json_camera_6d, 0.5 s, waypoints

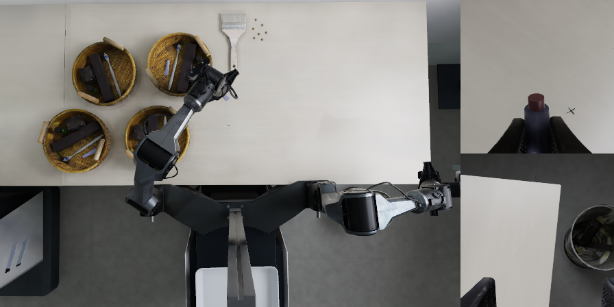R 644 104 974, 47 -4 88, 11 99 -2, 56. L -34 -217 1040, 8 -6 100, 77 -63 -10, 13. Camera 1146, -1 -4 -100
{"right": {"position": [0.644, 0.104, 0.974], "rotation": [0.876, -0.101, -0.472, 0.106, 0.994, -0.016], "gripper": 0.056}, "left": {"position": [-0.034, -0.217, 1.040], "rotation": [-0.634, -0.773, 0.005, 0.769, -0.632, -0.097], "gripper": 0.013}}

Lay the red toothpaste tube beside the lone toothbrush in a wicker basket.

{"right": {"position": [0.644, 0.104, 0.974], "rotation": [0.876, -0.100, -0.472, 0.106, 0.994, -0.014], "gripper": 0.056}, "left": {"position": [-0.224, -0.289, 1.011], "rotation": [-0.487, -0.865, -0.121, 0.873, -0.477, -0.099], "gripper": 0.010}}
